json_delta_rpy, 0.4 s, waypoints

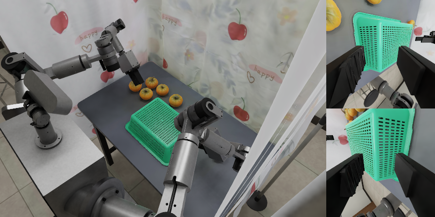R 441 -147 143, 0 78 -63, 1 -63 -78, 46. L 472 281 194, 0 -70 -71, 0 -71 70, 46. Camera -75 -477 1065, 45 47 -76, 72 -69 0

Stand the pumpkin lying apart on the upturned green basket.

{"right": {"position": {"x": 5.7, "y": -0.7, "z": 13.9}, "rotation": {"roll": 0.2, "pitch": -0.1, "yaw": 0.0}}, "left": {"position": {"x": 18.7, "y": -0.1, "z": 20.6}, "rotation": {"roll": 0.0, "pitch": -0.1, "yaw": 0.2}}}
